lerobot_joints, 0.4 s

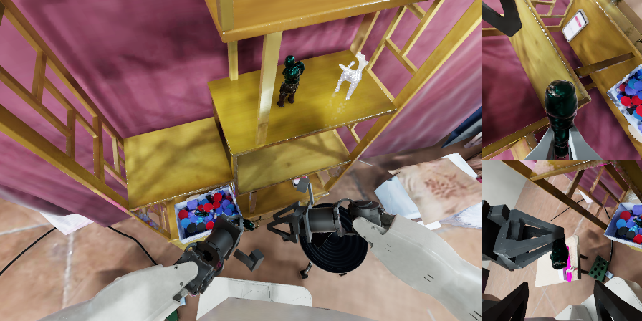R joints -2 -50 44 119 -71 -40 19, 311 -4 485, -3 91 -41, 60 -31 -74, 57. L joints -20 50 -40 -134 -67 30 32, 313 90 456, 69 -35 -63, -56 28 -78, 11. Torso joints -298. Base. Head 6 62. Camera 155 65 1099, 47 5 -88, 10 -99 0
{"right_j1.pos": -2.2, "right_j2.pos": -50.4, "right_j3.pos": 43.6, "right_j4.pos": 119.0, "right_j5.pos": -70.6, "right_j6.pos": -40.2, "right_j7.pos": 18.8, "right_grip.pos": 63, "left_j1.pos": -20.0, "left_j2.pos": 50.0, "left_j3.pos": -40.0, "left_j4.pos": -133.7, "left_j5.pos": -67.4, "left_j6.pos": 29.5, "left_j7.pos": 32.1, "left_grip.pos": 13, "t1.pos": -298.3, "forward.pos": 0.0, "left.pos": 0.0, "turn_left.pos": 0.0, "pan.pos": 5.9, "tilt.pos": 61.9}

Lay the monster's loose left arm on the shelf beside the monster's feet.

{"right_j1.pos": -5.9, "right_j2.pos": -50.8, "right_j3.pos": 49.2, "right_j4.pos": 117.3, "right_j5.pos": -73.3, "right_j6.pos": -39.4, "right_j7.pos": 19.7, "right_grip.pos": 64, "left_j1.pos": -20.0, "left_j2.pos": 50.2, "left_j3.pos": -40.0, "left_j4.pos": -133.7, "left_j5.pos": -67.4, "left_j6.pos": 29.5, "left_j7.pos": 32.1, "left_grip.pos": 8, "t1.pos": -298.3, "forward.pos": 0.0, "left.pos": 0.0, "turn_left.pos": 0.0, "pan.pos": 5.9, "tilt.pos": 62.0}
